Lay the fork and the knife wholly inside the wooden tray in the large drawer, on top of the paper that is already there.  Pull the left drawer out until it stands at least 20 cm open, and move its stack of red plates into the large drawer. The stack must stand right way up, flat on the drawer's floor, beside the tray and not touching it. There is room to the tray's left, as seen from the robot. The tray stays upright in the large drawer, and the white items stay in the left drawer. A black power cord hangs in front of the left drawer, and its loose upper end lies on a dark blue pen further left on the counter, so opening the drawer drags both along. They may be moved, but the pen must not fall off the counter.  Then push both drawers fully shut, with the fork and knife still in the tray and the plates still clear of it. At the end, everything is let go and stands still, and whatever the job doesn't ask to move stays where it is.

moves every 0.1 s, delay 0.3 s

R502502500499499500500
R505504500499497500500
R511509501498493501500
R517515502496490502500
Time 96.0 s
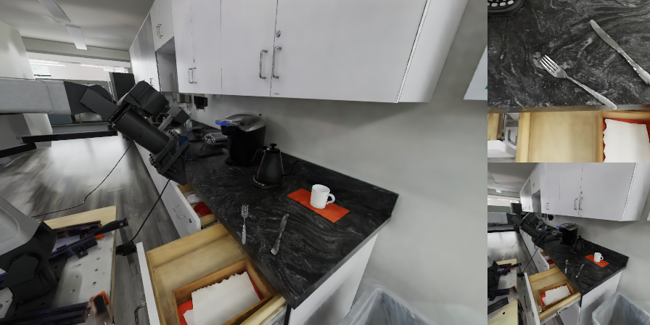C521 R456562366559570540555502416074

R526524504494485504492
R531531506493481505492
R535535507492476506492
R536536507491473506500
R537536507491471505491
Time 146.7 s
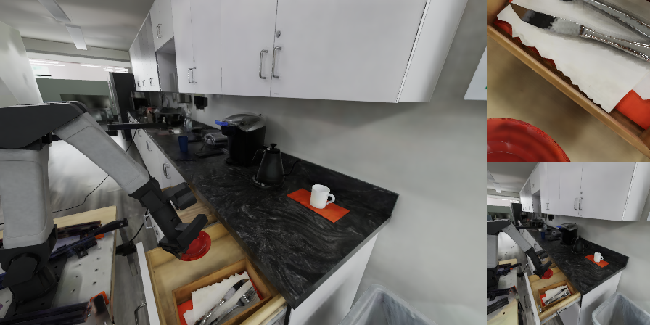C521 R453628361540591499459517410017

R506489504503502497490
R504494503502501498490
R502498501
hold
hold
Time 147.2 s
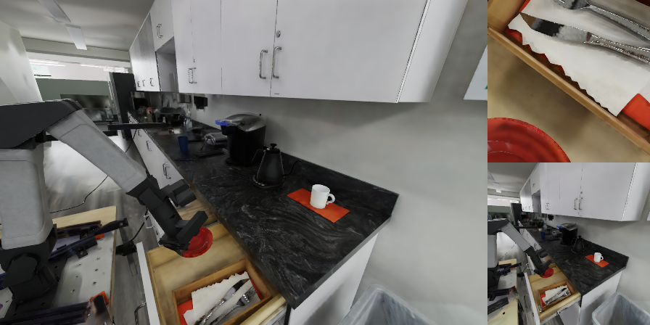C521 R454625362543590501458521412017

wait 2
R501502501
R501505501
R501513501
R500520501
R498531500
R494540498498500503490
R493543497498500503490
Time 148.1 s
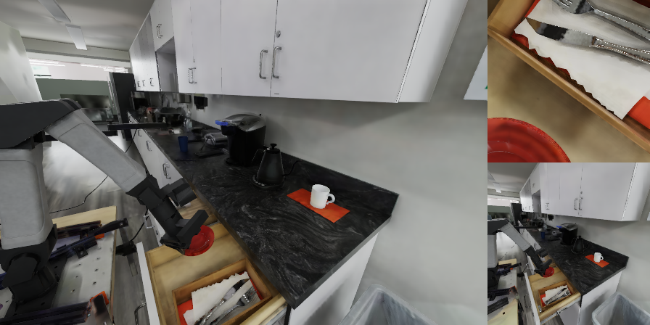C521 R456625363546589502458524412017

R495541499
R498537501
R500535502
R500533501
R498531501
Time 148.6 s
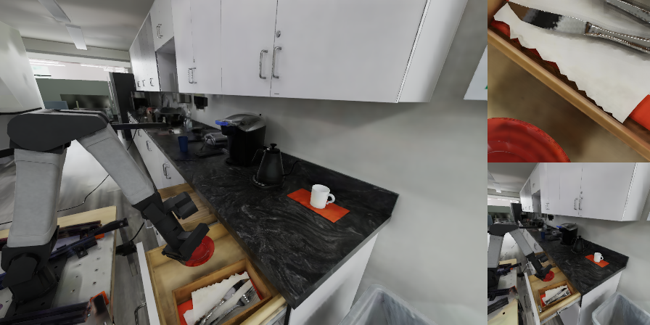C521 R455637363544590501458522412017

R497527500
R496524499
R495521499
R494521498
R493518498
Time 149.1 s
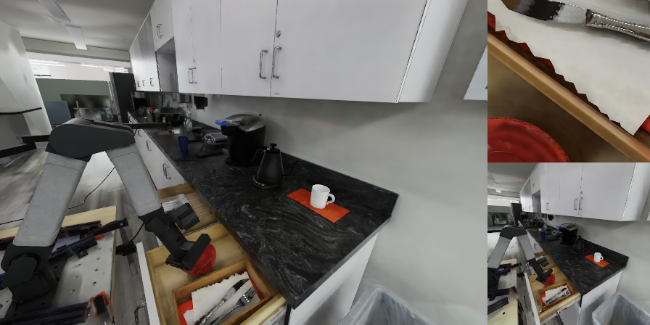C521 R457646363545589502458523412017

R493516497
R492513497
R492512497
R491512497498499503516
R490512496498499503516
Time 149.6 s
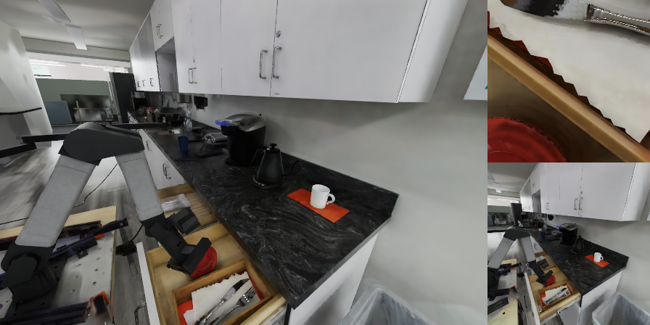C521 R457649364546589503458524413017

R490512496498499504515
R489513495497500504500
R489511495497500504500
R492507496498500503500
R495503497
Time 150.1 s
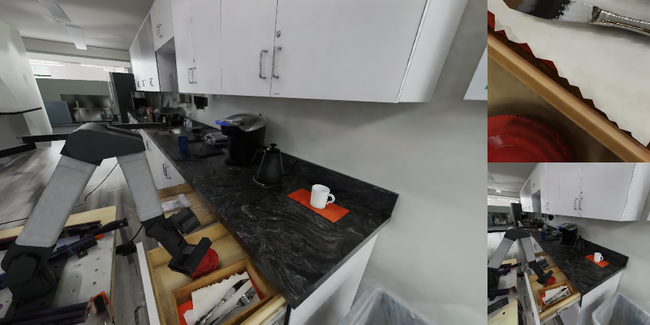C521 R458650364547588503458525413032

R496499498
R496497498
R496488498
R495480498
R493468498
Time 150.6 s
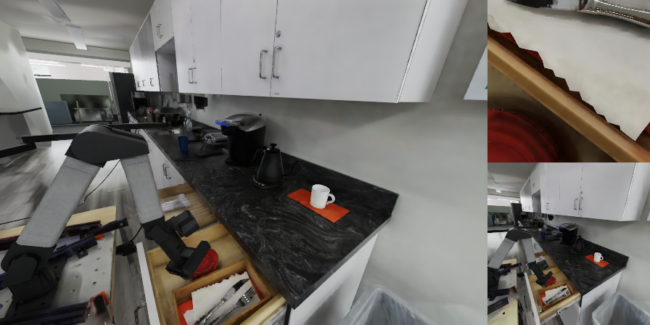C521 R456652363544590502457523412032

R495458500
R495451501
R492451500
R486451497498498503500
R483452494497496504500
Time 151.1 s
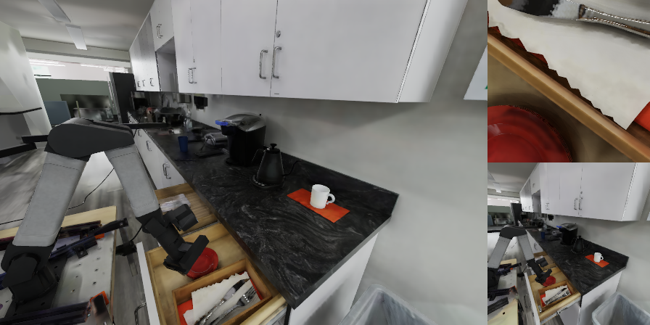C521 R456644363545589502457524413032

R479454489495489506500
R478456485493482507500
R476462479491471509500
R474466473489463511500
R469468464487452513495
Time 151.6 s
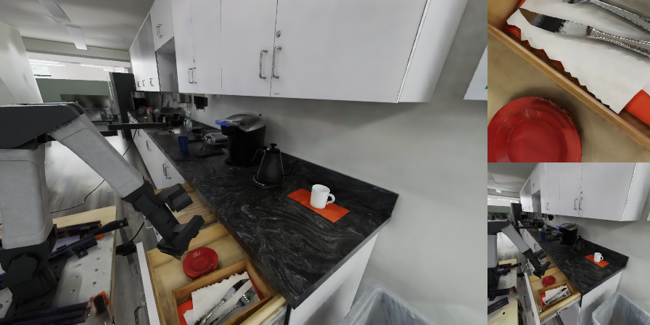C521 R452627362545589503460523411032

R463468458485442515495
R463471459486441515500
R465473462487443514500
R470483468490452511500
R474490472492461509500
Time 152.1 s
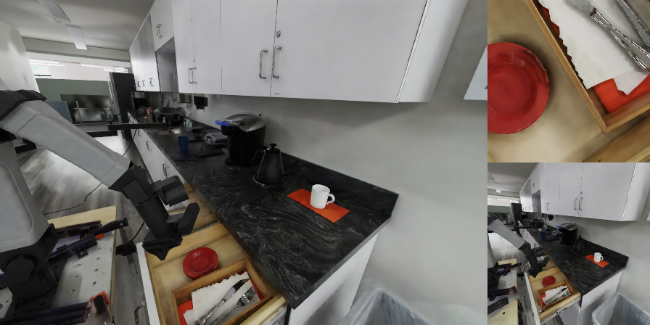C521 R442617350528596508503507400025

R481502478495472505500
R482513482497480504500
R483523485499488503500
R491526490500493499500
R501526495502495496500
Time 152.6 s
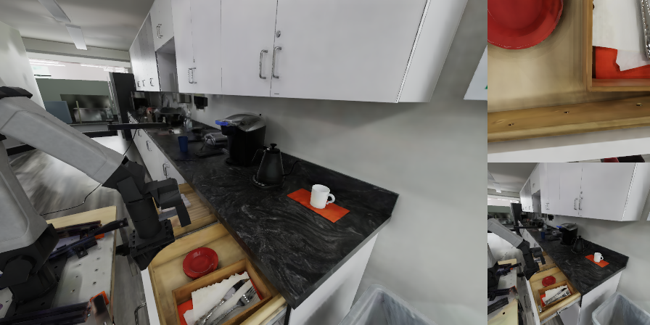C521 R431616339511599506549501413026

R505526498502496495500
R509523500502497494500
R510521501502498494500
R511517501503498494500
R511515501502498495500
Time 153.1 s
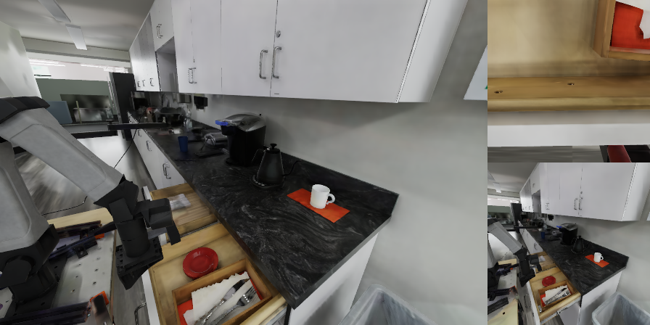C521 R423626334504600505555502416026

R511510501502498495500
R510507502502498496500
R509503501502498496500
R507501501502499497500
R506500500501499497500
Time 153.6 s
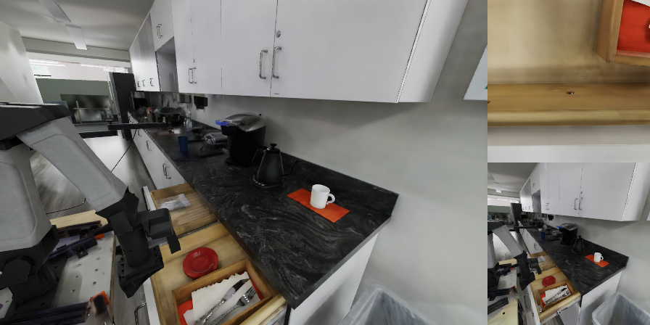C521 R424633334506600505555501417026

R504500500
R504500500
R504500500
R504499500
R503499500
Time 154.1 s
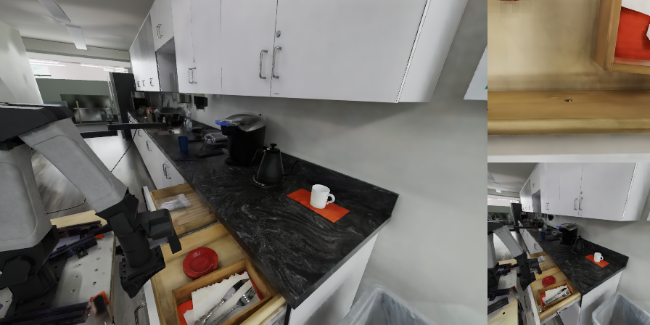C521 R425634334508599506555501417026

hold
hold
hold
R502499500
R503499501500499500500
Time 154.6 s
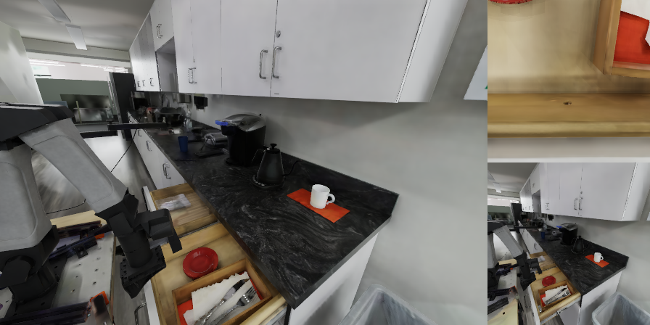C521 R426634334509599507556501417026

R506499504500497500500
R509499506500496500500
R512499508500495499500
R514499510500495499500
R516499511500491499500
R515499511499487498500
R516500512498476497500
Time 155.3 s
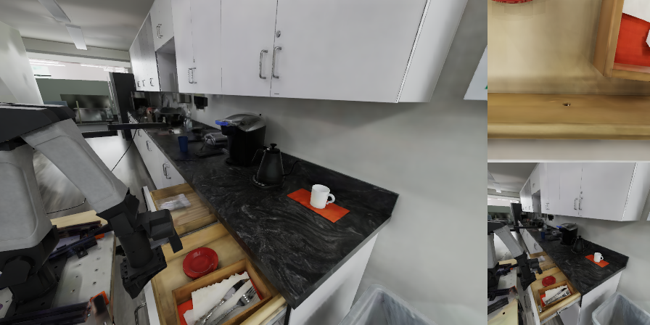C521 R426634334509599507558500418026

R516501512498466495500
R519503513496455493500
R524505517497446490500
R528506521498441487500
R530508525500439486500
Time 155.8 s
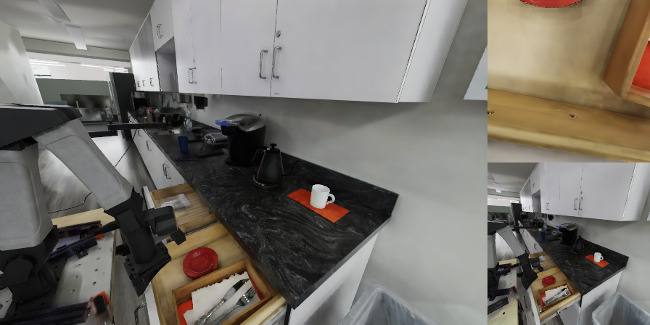C521 R428634335508600505575498434026

R530509528502440486500
R532508530503441485500
R533507531504446486500
R532505532504450486500
R532502532505459487500
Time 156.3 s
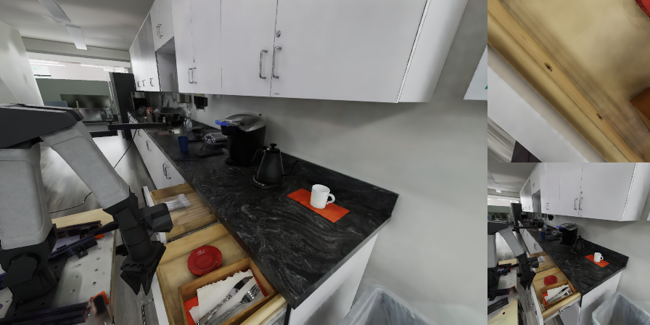C521 R432636334511599502599489495026

R531500532505466487500
R530499532506476488500
R530498532507483489500
R534496534509488488500
R538495537509490488500
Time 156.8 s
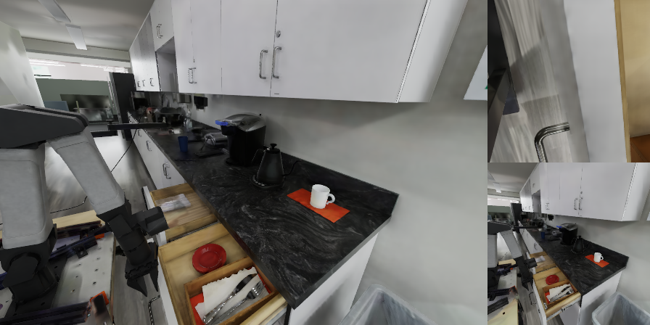C521 R438639336515599507589484542026

R543494540510492487500
R549492544511493486500
R554492547511493486500
R555491548511494486500
R554491547511495487500
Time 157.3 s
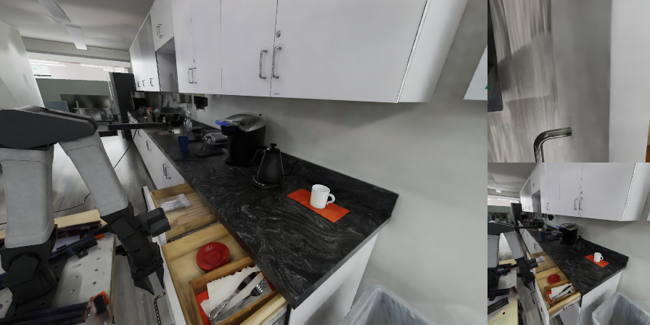C521 R442640339517598509584481550026

R552491546511495487500
R549491544510495487500
R547491543510496488500
R546490542510496487500
R546490542510496487500
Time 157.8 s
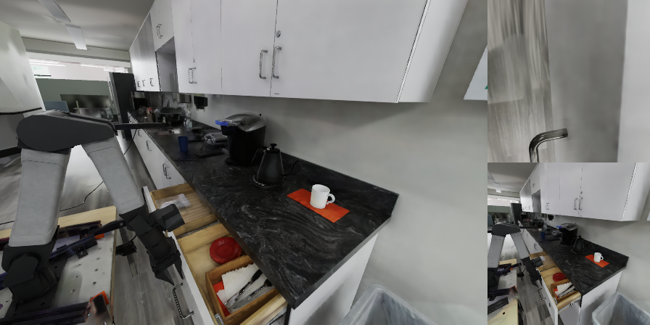C521 R454641347523596514582473551026

R547490542511496485500
R547489543512497484500
R549489544513497482500
R550487545514497481500
R552487546514497480500
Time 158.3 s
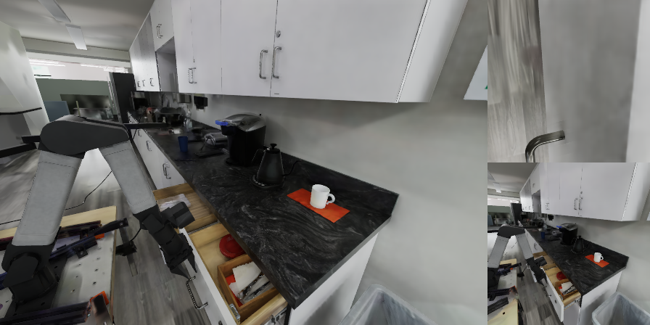C521 R463642353529594518579466550025

R553485546515497480500
R553484546515497479500
R552482546515497479500
R550482544514497480500
R547482542514497481500
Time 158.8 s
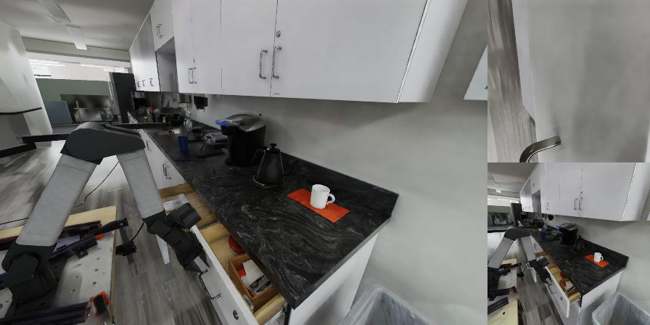C521 R473644360539588526574453548025

R543482540513497482500
R539482537512497483500
R536482535511497485500
R534482533510497486500
R533482533509498488500
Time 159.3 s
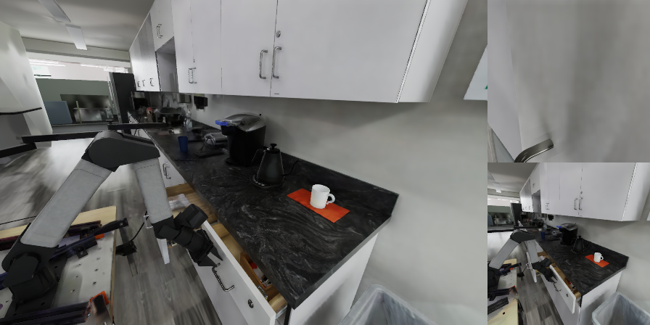C521 R483645367550580533567440543025

R533481533508498489500
R533482532507498490500
R532482532507498490500
R528482529506498491500
R525481527506498492500
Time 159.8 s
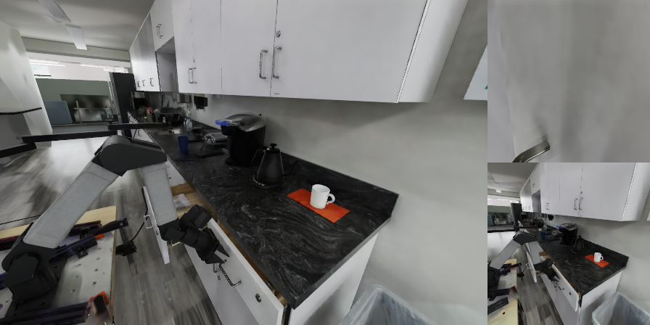C521 R489645371554575537564434541025

R521482524505498493500
R518484523505498493500
R516485522505498493500
R516485521505498493500
R516485521505498493500
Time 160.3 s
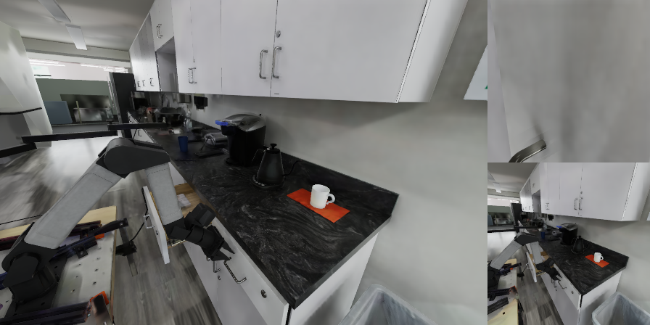C521 R493644374556574538562432540025

R516485521505498493500
R515485520504498494500
R512485518504498494500
R509486515504498495500
R506489510503498496500
R504492507502498497500
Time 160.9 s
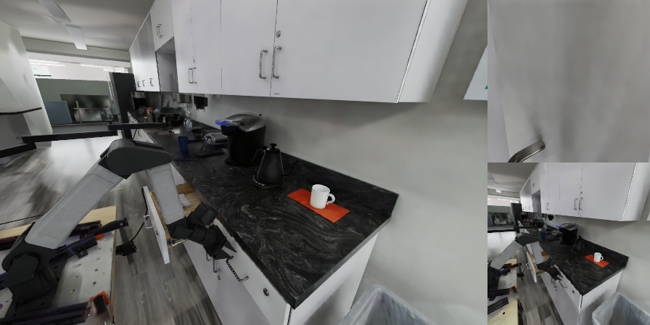C521 R495644376557572538561431539025

R504492507502498497500
R501490506502498498500
R497489505
R487484502500498500500
R477479499499498502500
R461472495497498506500
R450471486494499509500
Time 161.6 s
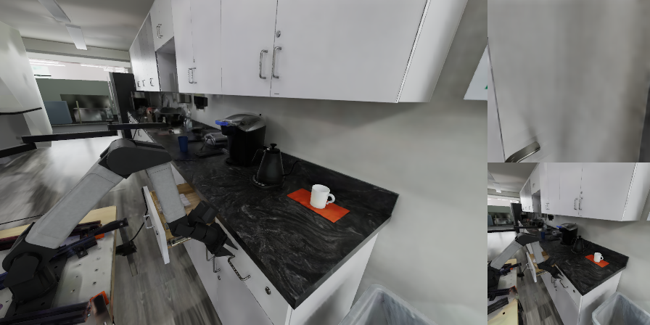C521 R496643377558571539560430539025

R440481477491501515500
R435488473488502517500
R432495475486504519500
R427509472482506523500
R425520473479507525500
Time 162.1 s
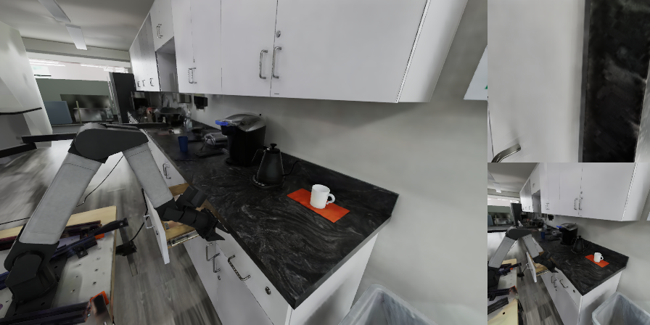C521 R487626383557569545556427540025

R426523473477508526500
R427517479477508525500
R430506488477509523500
R427496494478509521500
R424494493477510520500
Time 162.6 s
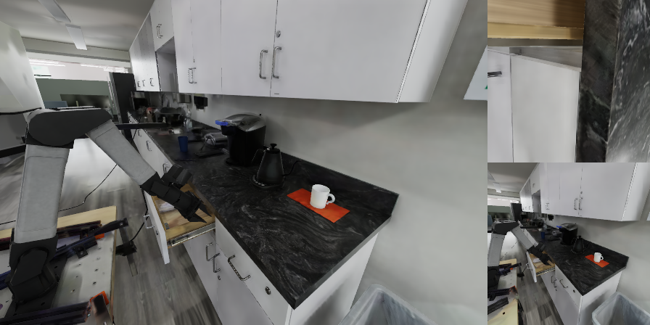C521 R467618393546577544562437546025

R417499483476510519500
R413506474475511518500
R411516464474511515500
R413522458474511513500
R425526454475512510500
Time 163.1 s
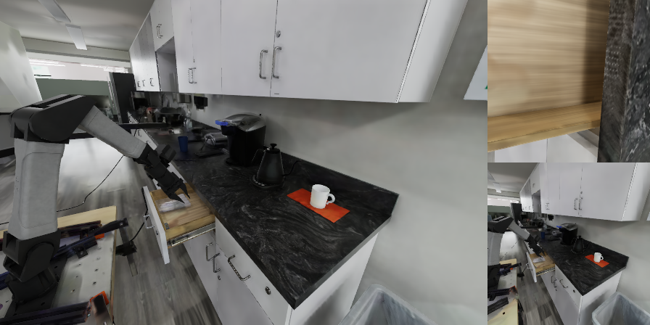C521 R440609412530586541570451552025

R438528453475512507500
R459533453477512504500
R472536455478511501500
R488544455480511499500
R498550457481509498500
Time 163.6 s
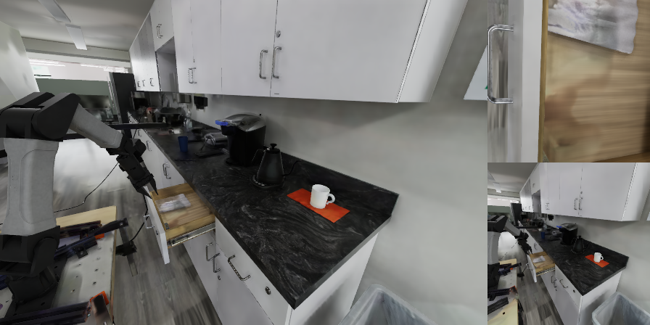C521 R405611417517593534575466556025

R506554460483508497500
R510557463486507497500
R511554462487506497500
R511550460487506497500
R511539461487505497500
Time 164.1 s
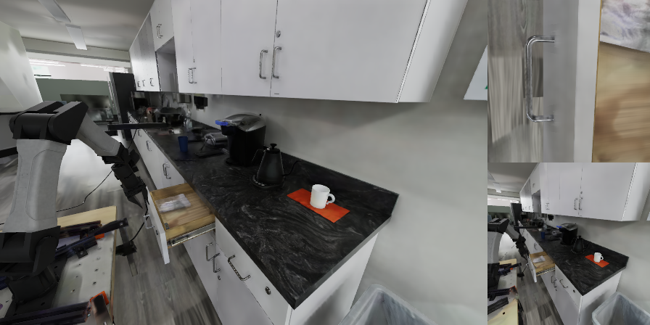C521 R396623416516595526578472555025

R512531462488505497500
R512523460487505497500
R512520457486505497500
R512519455485505497500
R512519455485505497500
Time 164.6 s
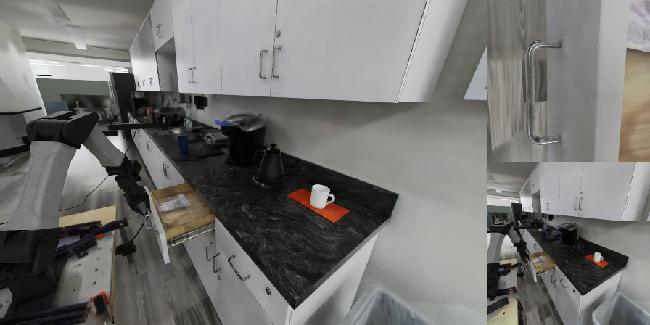C521 R396634417516595527579472554025

R512520454485505497500
R512519454485505497500
R510517457485504497500
R508511468488503497500
R507504479492502498500
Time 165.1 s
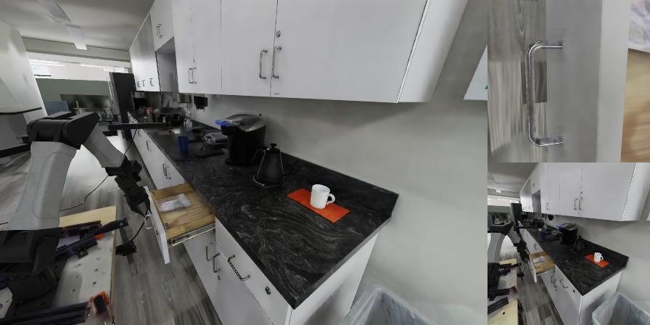C521 R396635415516595526579472554025

R505500487495502499500
R503499492497501500500
R501498496
R499498499
R499498501
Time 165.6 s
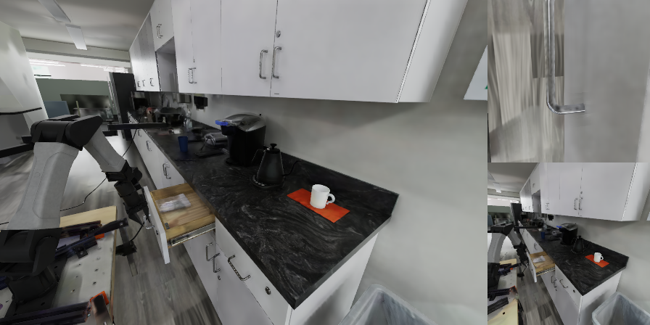C521 R399639406519597516580475554025

R499498502
R499498502
R499498502
R499498502
R499498503
R499498503
R499498503
R499498503
R499498503
R499498503
R499498503
R500498504
R502498505502500499500
R505499507503500498500
R509499510504500497500
R513499513504500496500
R517499515505500495500
R520499519505500494500
R522499522505499494500
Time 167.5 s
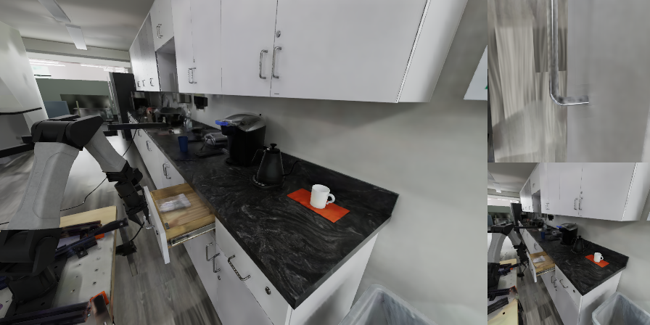C521 R399639405520597514580476554025

R525500526506499494500
R528501531506499494500
R532502534506499493500
R537502537507499492500
R538502538507498491500
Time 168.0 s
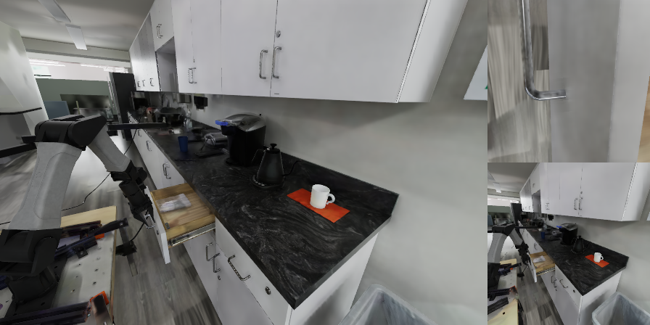C521 R404638407522596515580473554025

R538502537508498491500
R538503537508498490500
R538503538509499489500
R539503539510499488500
R541503540511499487500
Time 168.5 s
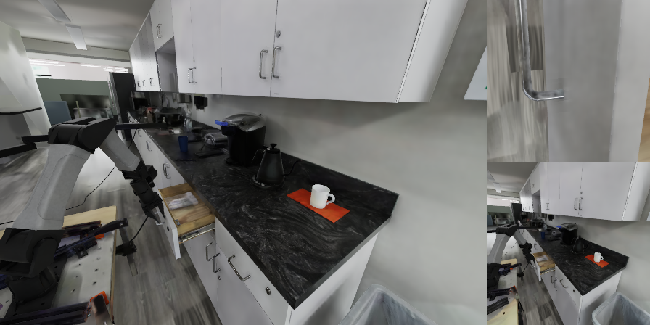C521 R414638413525595517579470553025

R541503540512499485500
R542502541513500484500
R543502541514500483500
R544501542515500483500
R544500542515500483500
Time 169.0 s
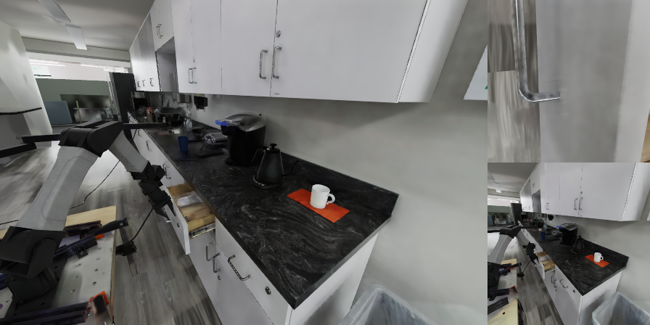C521 R423639420532592521576462553025

R545500542516500483500
R544499541516500483500
R543499541515500484500
R540499538514500485500
R537499536514500486500
